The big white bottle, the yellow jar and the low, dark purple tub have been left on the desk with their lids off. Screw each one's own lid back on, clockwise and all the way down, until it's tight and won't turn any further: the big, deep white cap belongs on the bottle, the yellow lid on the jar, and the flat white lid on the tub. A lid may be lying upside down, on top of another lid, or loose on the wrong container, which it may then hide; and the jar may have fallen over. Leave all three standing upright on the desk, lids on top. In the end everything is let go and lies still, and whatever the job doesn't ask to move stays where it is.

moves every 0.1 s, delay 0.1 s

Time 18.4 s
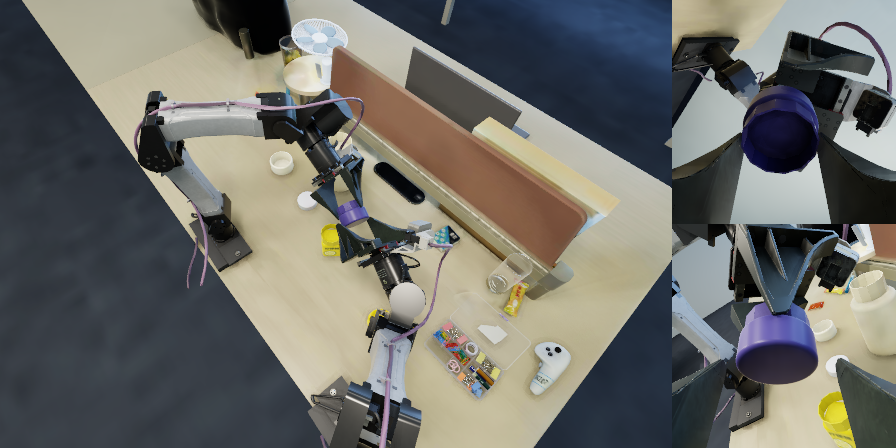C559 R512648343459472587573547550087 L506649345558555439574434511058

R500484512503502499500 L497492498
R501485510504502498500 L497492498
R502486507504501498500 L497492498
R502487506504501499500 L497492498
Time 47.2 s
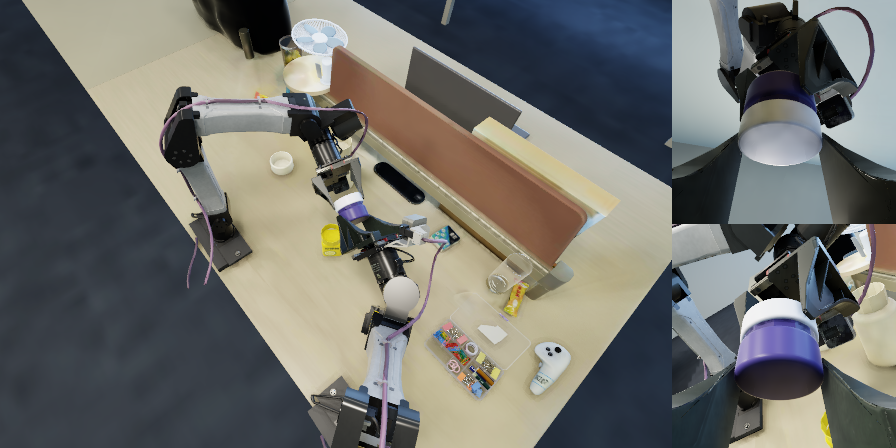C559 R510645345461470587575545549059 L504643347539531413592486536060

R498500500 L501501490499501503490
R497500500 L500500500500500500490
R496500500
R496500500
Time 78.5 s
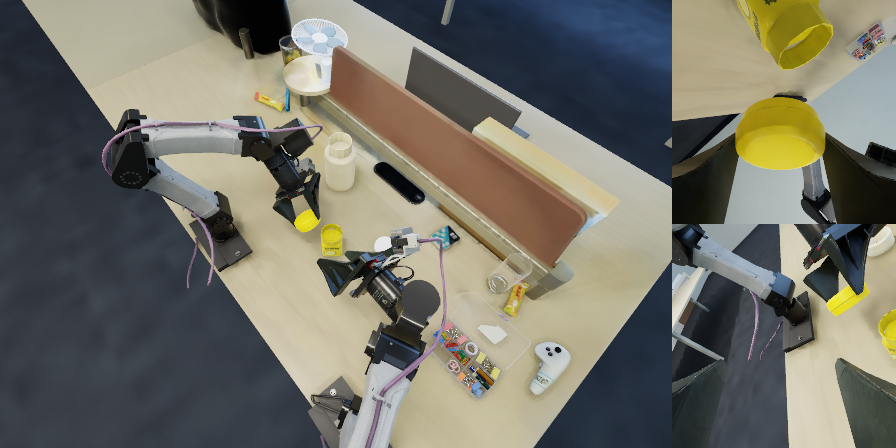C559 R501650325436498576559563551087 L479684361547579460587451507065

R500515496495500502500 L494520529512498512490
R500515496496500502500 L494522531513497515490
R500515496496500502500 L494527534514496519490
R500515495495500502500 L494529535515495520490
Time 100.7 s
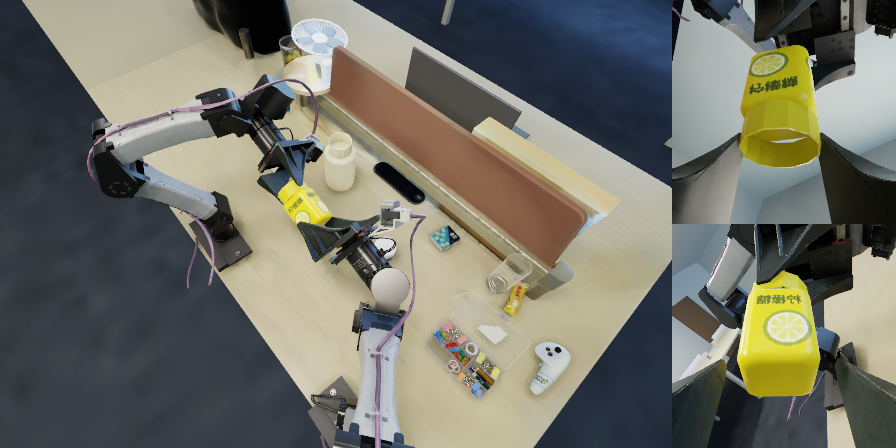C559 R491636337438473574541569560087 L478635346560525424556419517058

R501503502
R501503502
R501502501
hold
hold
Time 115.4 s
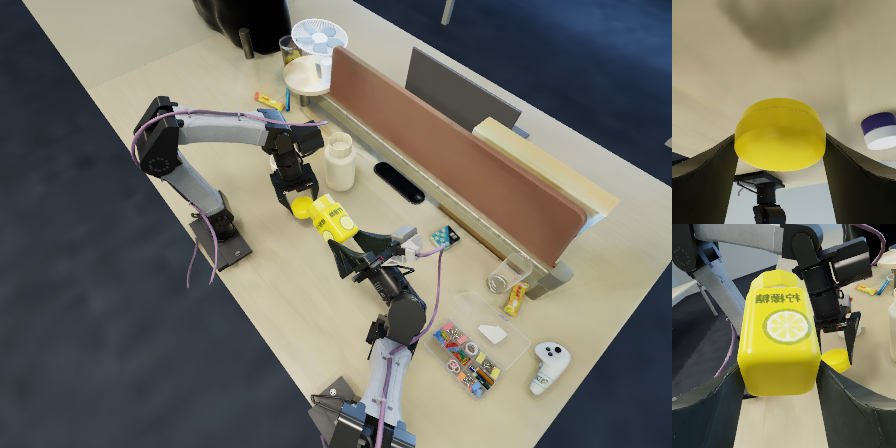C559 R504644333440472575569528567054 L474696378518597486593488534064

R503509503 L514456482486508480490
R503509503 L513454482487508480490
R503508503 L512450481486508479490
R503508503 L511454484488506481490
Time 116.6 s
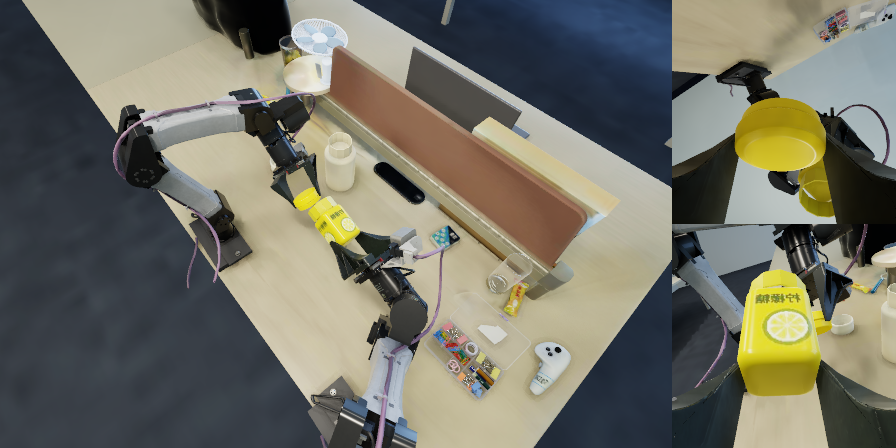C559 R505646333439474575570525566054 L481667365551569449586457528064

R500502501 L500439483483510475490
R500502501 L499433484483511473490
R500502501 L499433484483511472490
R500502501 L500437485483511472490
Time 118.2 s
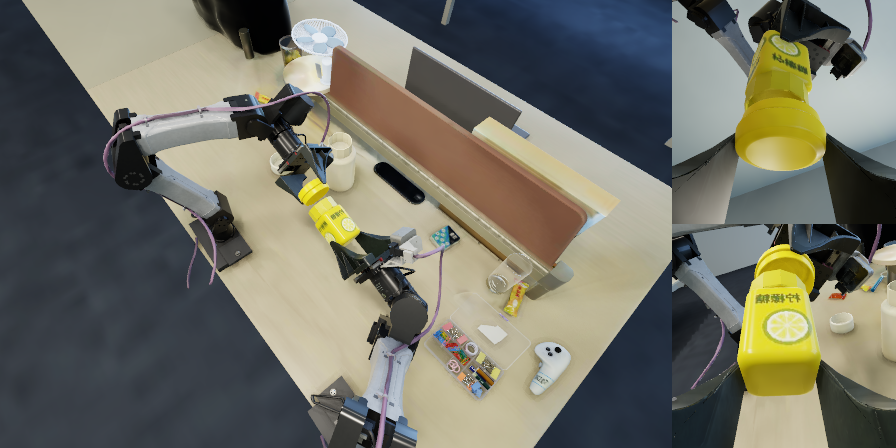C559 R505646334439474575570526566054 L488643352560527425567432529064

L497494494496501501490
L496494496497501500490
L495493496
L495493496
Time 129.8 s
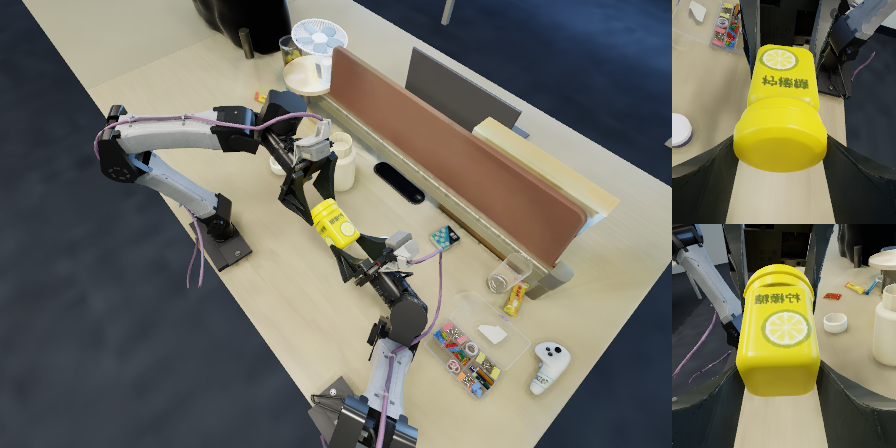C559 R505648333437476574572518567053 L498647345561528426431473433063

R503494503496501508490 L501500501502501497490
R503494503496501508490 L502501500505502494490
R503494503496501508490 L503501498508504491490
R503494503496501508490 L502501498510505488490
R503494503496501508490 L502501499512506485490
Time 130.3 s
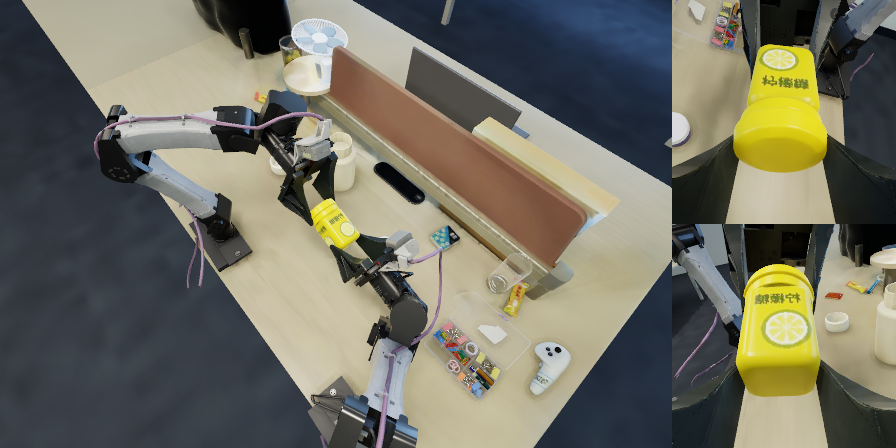C559 R505648333437476574572518567053 L498647345561529426431473433063

R503494503496501508490 L502501498514506483490
R503493503495501509490 L502501498516507482490
R503493503494501510490 L500500500500500500490
R503492503494501511490 L500500500500500500490
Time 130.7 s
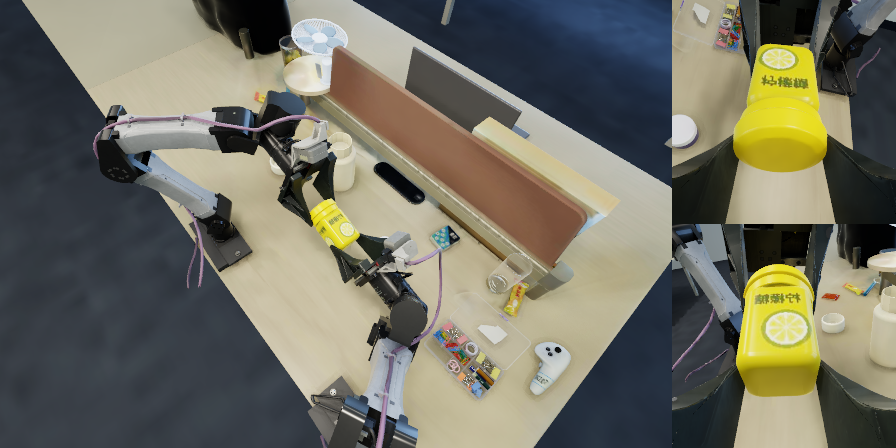C559 R505648333436476573572515567053 L498647345561529426430477433063

R503492503495501511490
R504492503496501509490 L501500500502501498490
R504493504496502509490 L501500500502501497490
R504493504496502508490 L501500500503501496490
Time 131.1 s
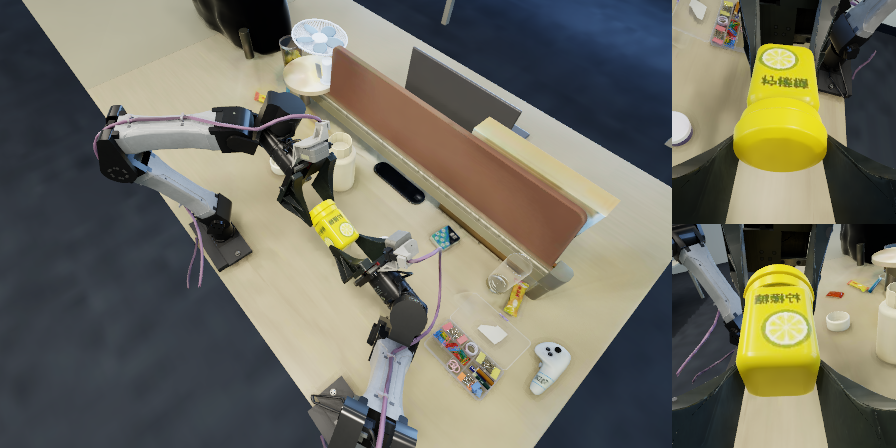C559 R505648332436476573571519568053 L497647345561529426431474432063

R504493504497502508490 L501500500501501498490
R504492504498502507490 L501500500499499502490
R504493504497502508490 L500500500497499503490
R505493504498502507490 L501500500498499502490
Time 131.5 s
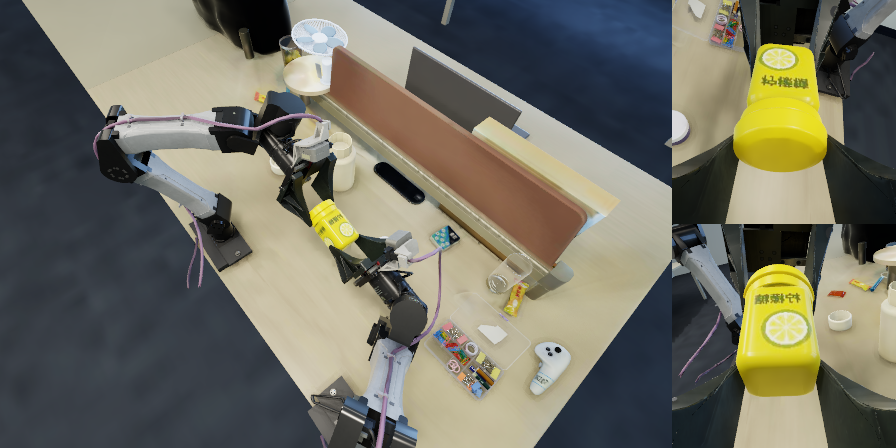C559 R505648332436476573570521568053 L497647345561529426432472432063

R505493504498503506490
R505493505499503505490
R505493505500503504490
R505493505500503504490
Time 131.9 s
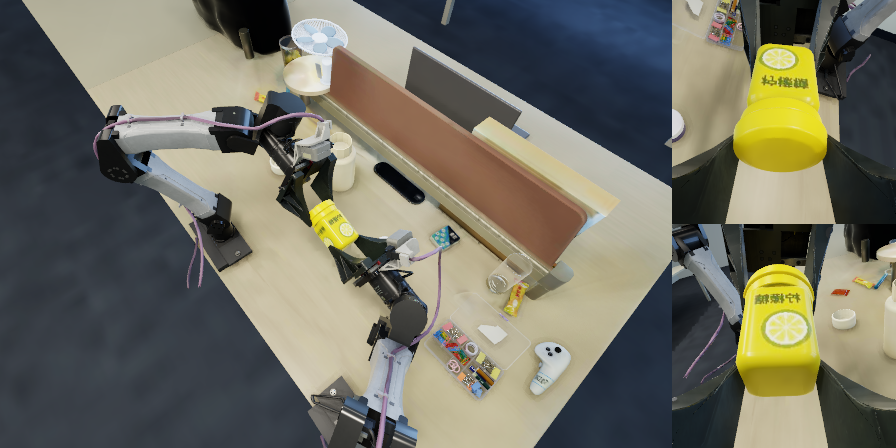C559 R504648332436476573570523568053 L497647344561529426433469432063

R505493505500503504490
R506493505500503504490
R506493505500503504490
R505493505500503504490
R505493505500503504535
R506493505500503504535
R505494504500503503529
R501497501 L500498500
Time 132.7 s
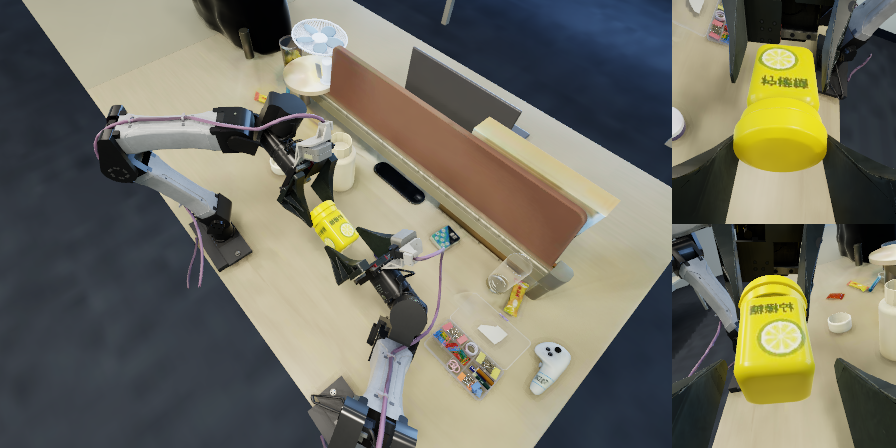C559 R506647333441474576571526565086 L497648345561530427434469432063

R499498499 L499496500
R497499498500497498500 L499497500
R496499498500497498500 L499496500
R496499498500496498500 L496495504
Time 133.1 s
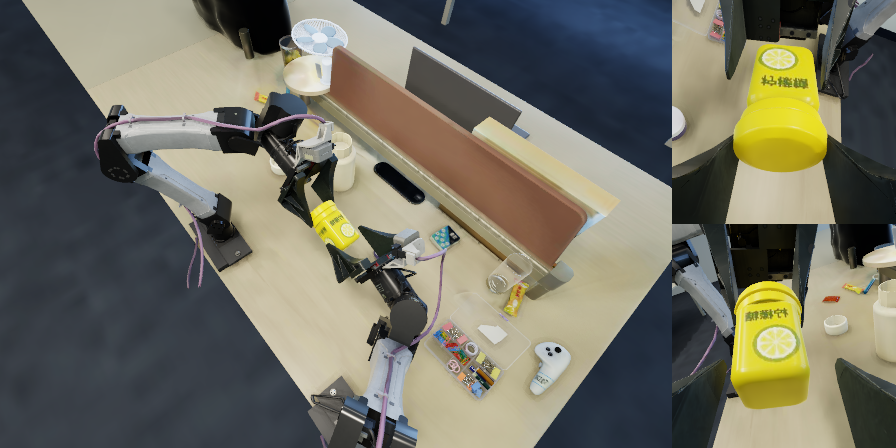C559 R507647334443473577572527563087 L497648345561530427434469432063

R496499498500496498500 L493493508
R496499497500496498500 L487489514
R496499497500496497500 L482483518499502496490
R496499497500496497500 L479476520500503494490
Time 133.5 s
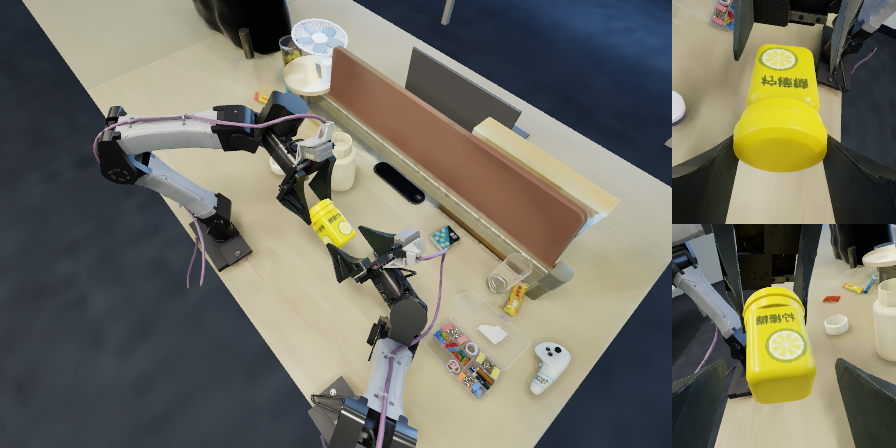C559 R507647334443473577572528563087 L495651349561534429438465430063

R496499497501496497500 L480470520501505492490
R496499497501496497500 L495478517507506495490
R496499497501496497500 L510489515513507498490
R496499498500496497500 L523505513517507503490
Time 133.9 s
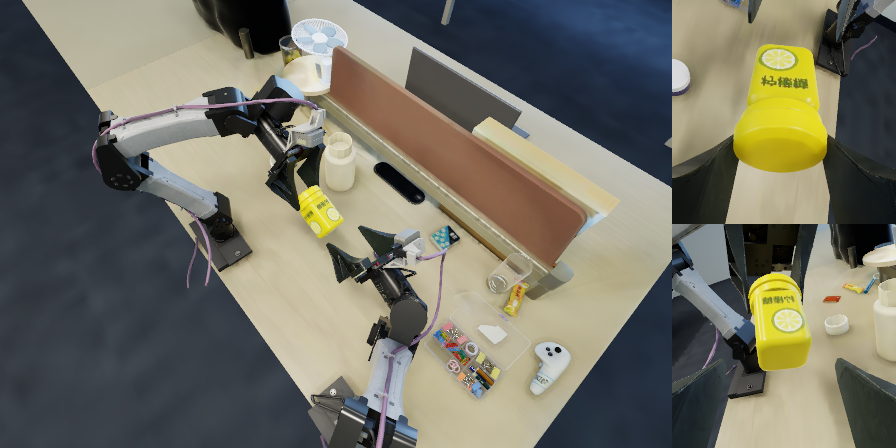C559 R507647334443473577572528563087 L490650356559540430441462429063

R496500498500496497500 L527515514521505505490
R496500498501496497500 L527518514523504505490
R496499498501496497500 L525517515523504506490
R496500498500496497500 L525517519523503507490
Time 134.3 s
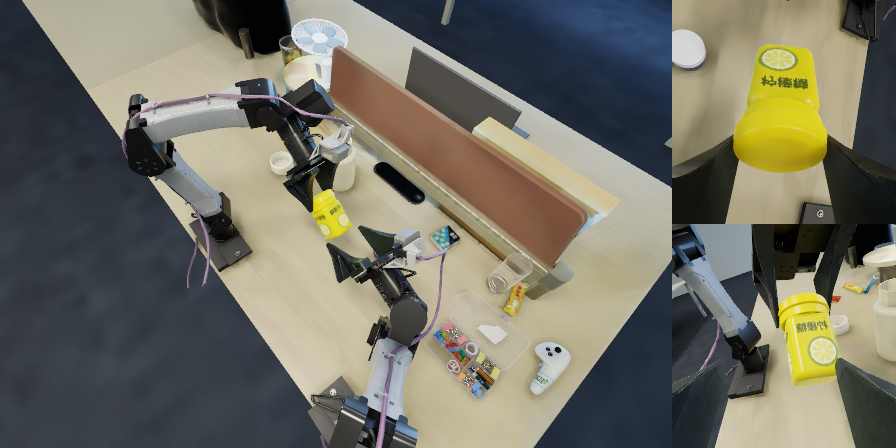C559 R507647334443473577572528563087 L496658360547561436442468426063

R496499497500497497500 L525519521523502508490
R496499497501497497500 L524522522523501508490
R496498497501496496500 L522523522523501509490
R495497496502496496500 L522524522523502509490
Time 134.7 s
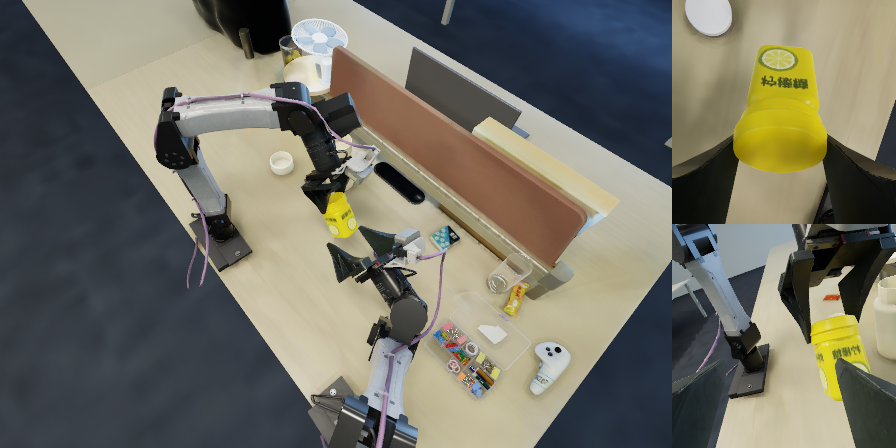C559 R507647334443473578572530563087 L502668366535580451443476421063

R495497496502496496500 L523524522523502509490
R495497496502496496500 L523522522523502510490
R495498496502496496500 L523519521522501511490
R495498496502496496500 L524518522522501511490
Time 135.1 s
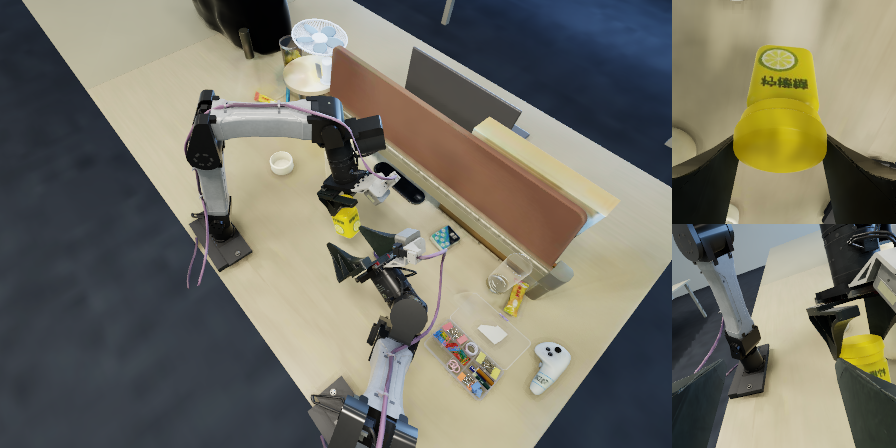C559 R507647334443473578572529563087 L507678372519593469443485419063

R495498496501496496500 L525517522522501511490
R495498496501496496500 L523522521522502511490
R495498496501496496500 L521524519520502509490
R495497496502496496500 L516519516516501506490
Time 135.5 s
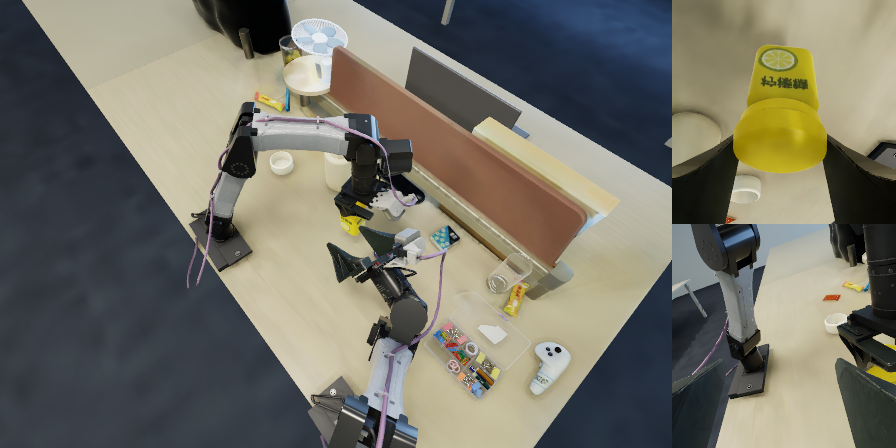C559 R507647334443473578572530563087 L513687377503599489443492418063

R495497496502496496500 L510515512511500503490
R495497496502496496500 L507511509507500500490
R495497496502496496500 L505509506505499499490
R495497496502496496500 L502511504504499500490
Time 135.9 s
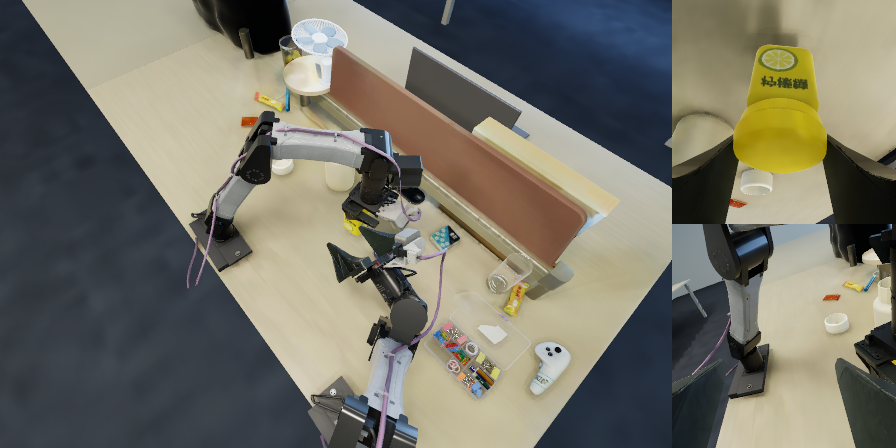C559 R507647334443473578572530563087 L516693379498600497442497419063

R495497496502496496500 L498513503503499502490
R496498497501497497500 L498512502
R498498498 L499511502
R499498499 L499510502
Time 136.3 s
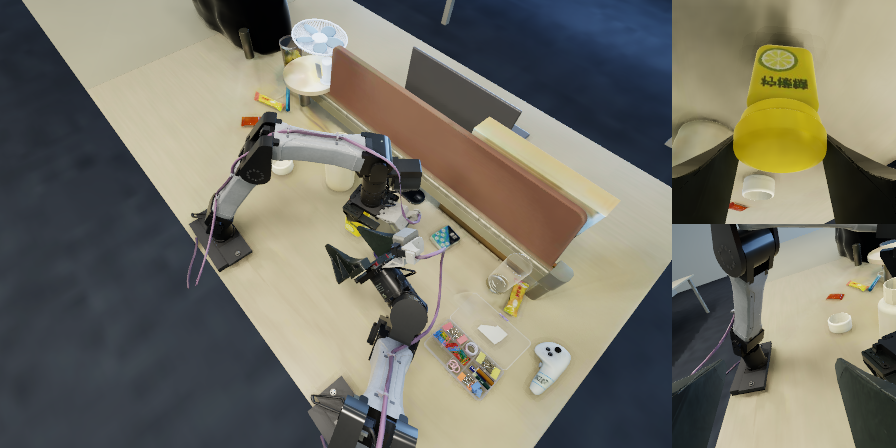C559 R506647334441474576571528565087 L517696380498600498442498419063

R499498499 L499510501
R499498499 L499511502
L498509502
L498506502
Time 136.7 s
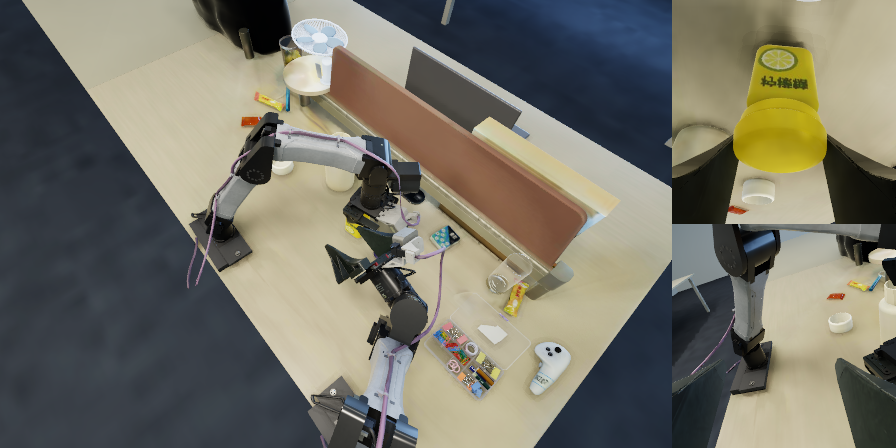C559 R506647334441474576571528565087 L517698380499600498442498419063

L498504502
L499503502
L499503502
L499503502
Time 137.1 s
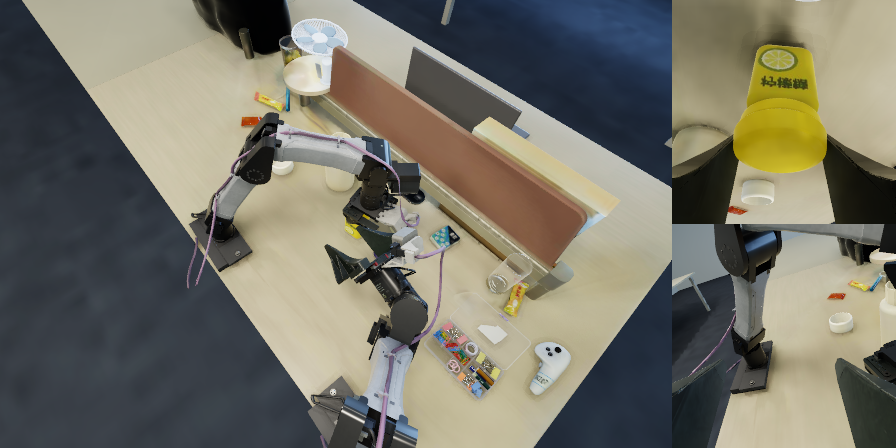C559 R506647334440474576571527565087 L517699380498600498442498419063

L499503502
L499503502
L499503501
L499503500
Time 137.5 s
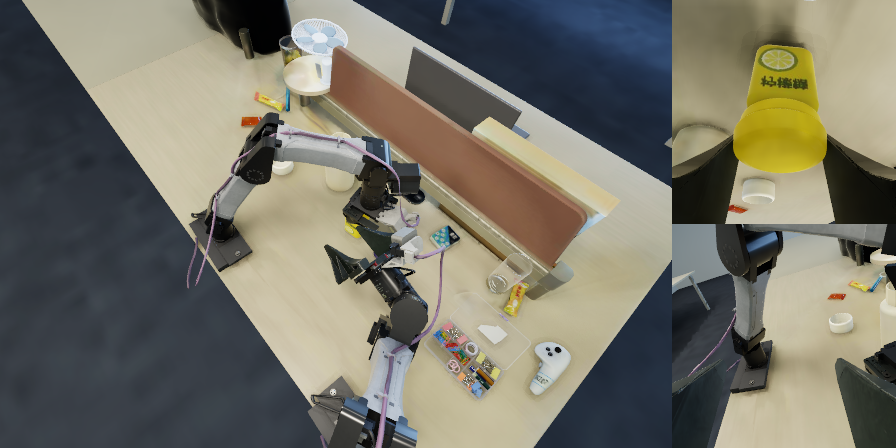C559 R506646333440474575571526566087 L517699380498600499442498419063

L500502500
hold
hold
hold
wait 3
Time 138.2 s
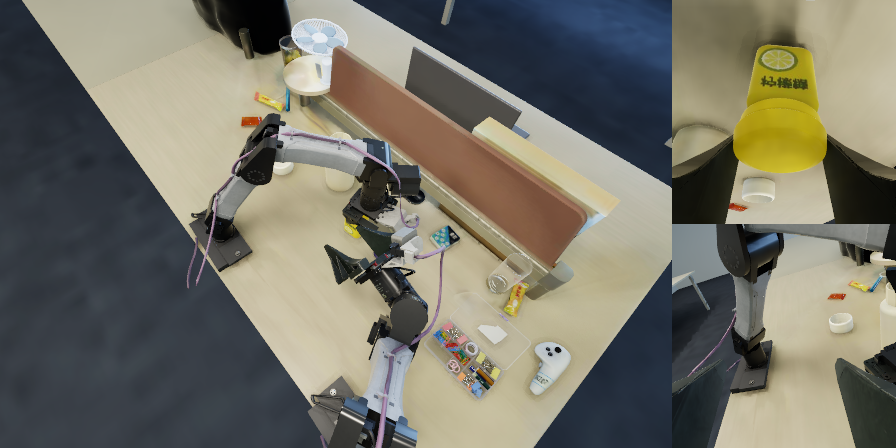C559 R506646333440474575571526566087 L516700380497600500442498419063

hold
hold
L501499500500500499525
L501499500500501499525
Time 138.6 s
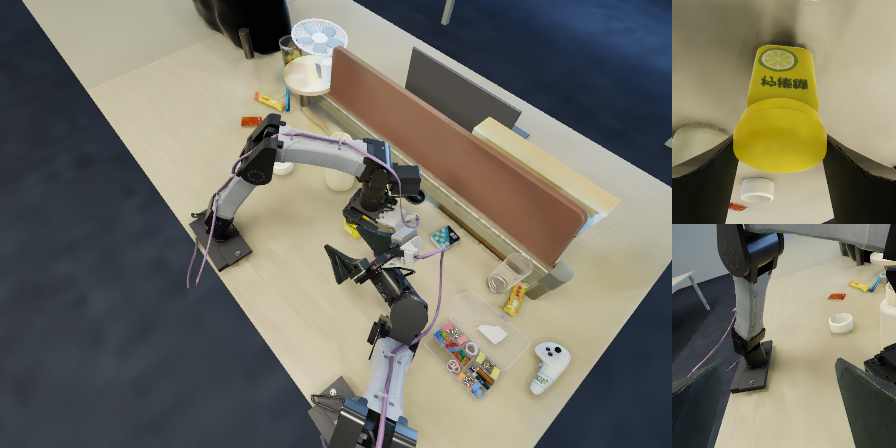C559 R506646333440474575571526566087 L516700380497600500442499418064

L500499500500501499522
hold
hold
L498499499
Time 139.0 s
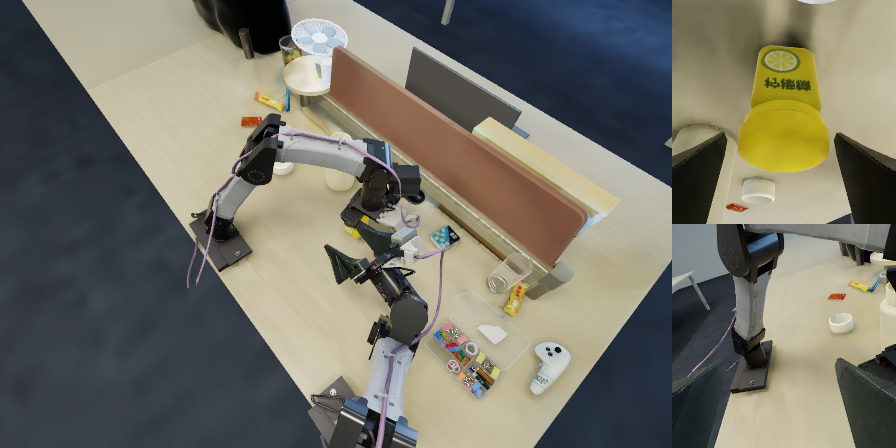C559 R506646333440474575571526566087 L517700380498600501442499418087

L498499499
L498494499
L499487499
L499477499
L503468499
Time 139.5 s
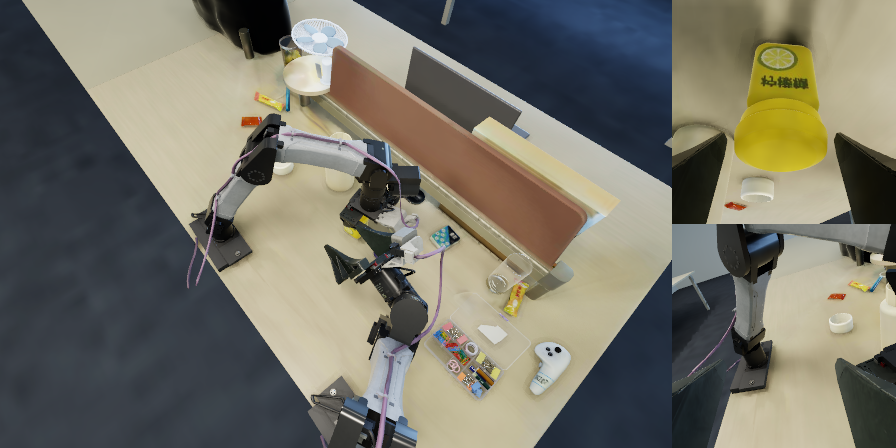C559 R506646333440474575571526566087 L515700380496600501442498418087

L507461500500500496500
L507460502500499495500
L505458513500496492500
L502456524501493490500
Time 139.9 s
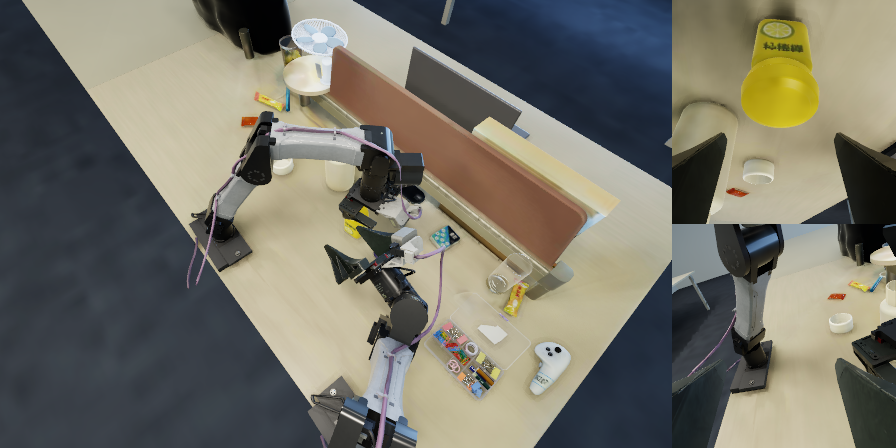C559 R506646333440474575571526566087 L516688380497600501442499418087

L497451539502489487500
L495443551503486483500
L492444552503486483500
L490451546503487484500
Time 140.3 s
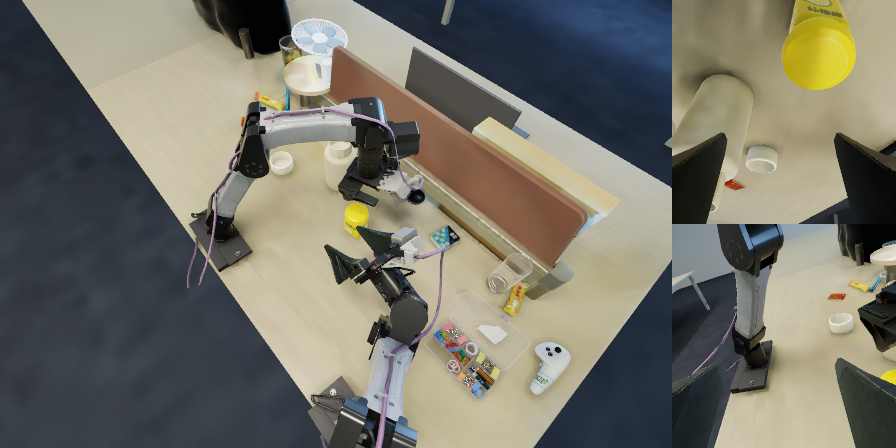C559 R506646333440474575571526566087 L515678392506600502452505412087

L489460540502489487500
L493472527502493491500
L492474528502493491500
L488474532501493491500
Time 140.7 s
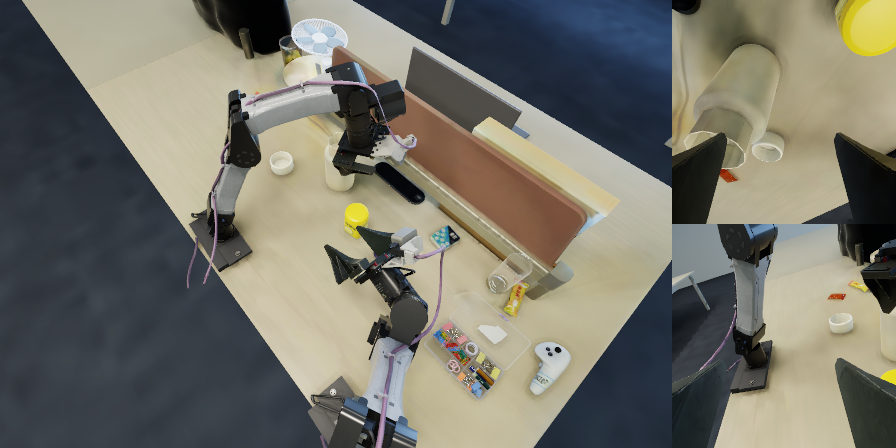C559 R506646333440474575571526566087 L511669404515599506464511407087

L485469539502491490500
L488472531502494491500
L487475529501494492500
L483479530500494493500
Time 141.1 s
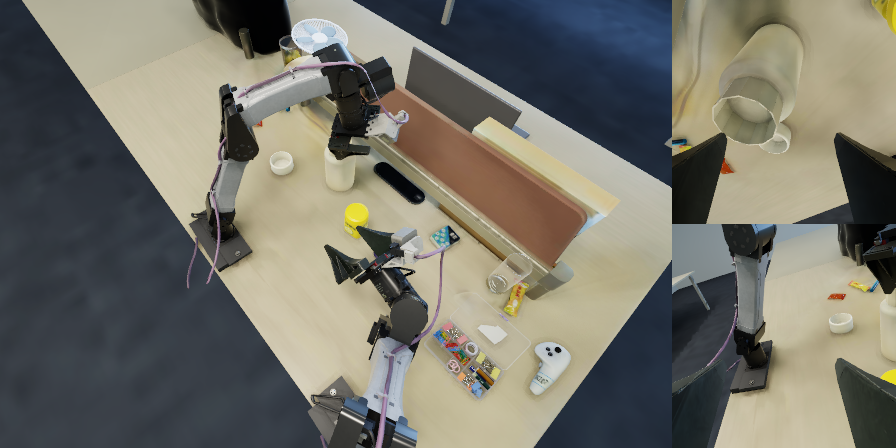C559 R506646333440474575571526566087 L507665415518598509475514404087

L479479536500492493500
L483480526500495494500
L481483522499495494500
L477487522498494495500
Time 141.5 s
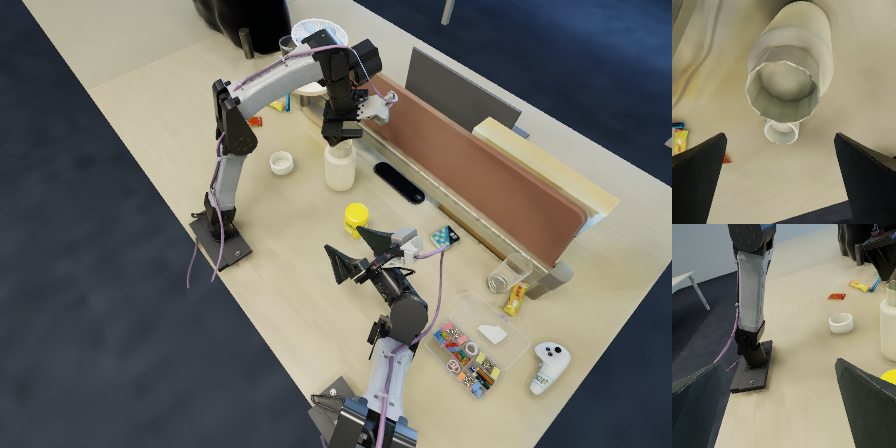C559 R506646333440474575571526566087 L501664426518598511485514402087

L471490527497492496500
L477493520497495497500
L476501514496495499500
L471507510495495500500
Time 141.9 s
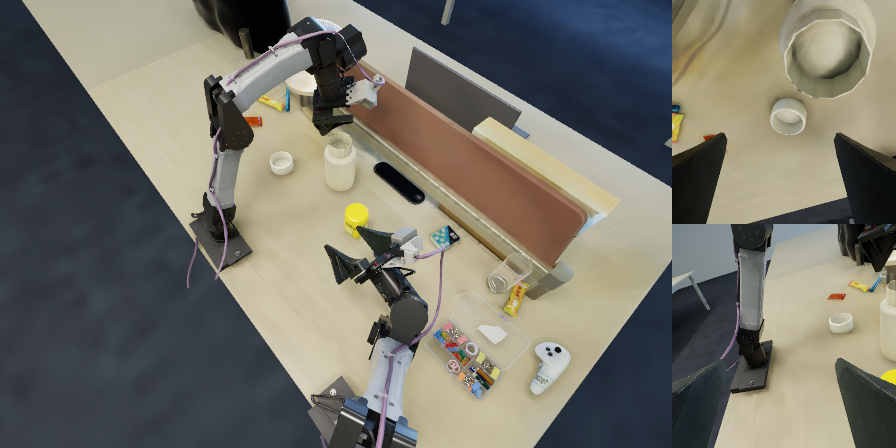C559 R506646333440474575571526566087 L493663435518598512495513401087

L466511513494493501500
L474504511496494499500
L475505508497495499500
L473510505496494500500
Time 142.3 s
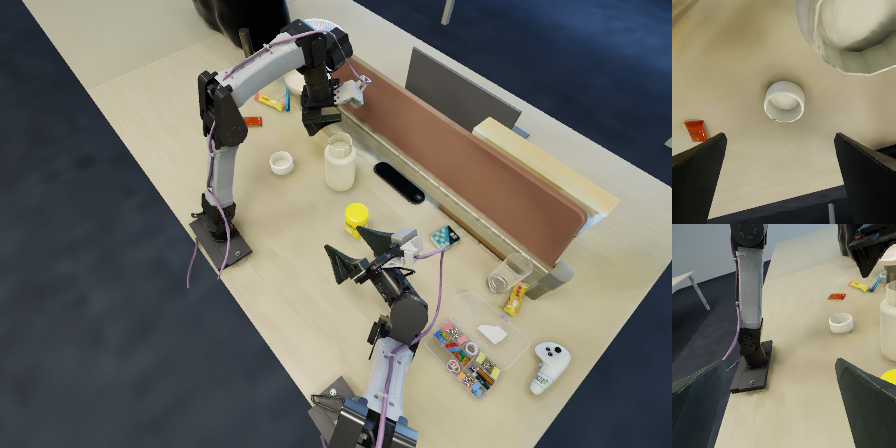C559 R506646333440474575571526566087 L483669439512599508503508400087

L466514505495493501500
L474508505496495500500
L475510502497495500500
L474513501497495500500
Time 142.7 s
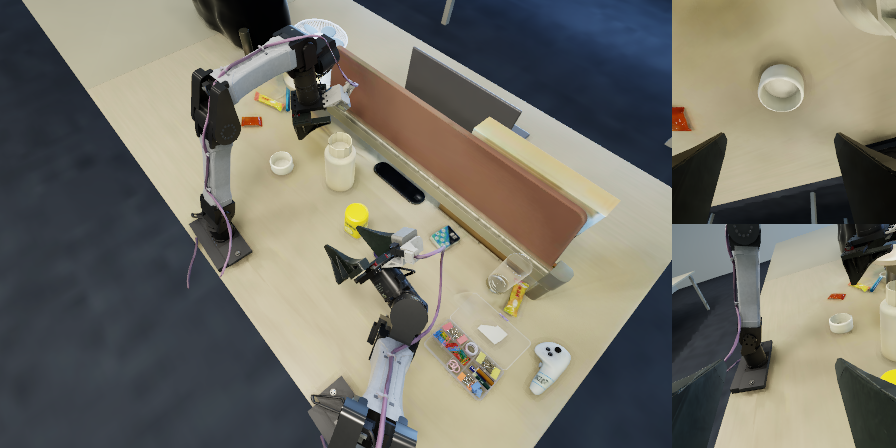C559 R506646333440474575571526566087 L474675441507600504512504401087

L467518500496494502500
L475511502497496501500
L476513500498497501500
L475517500499497501500
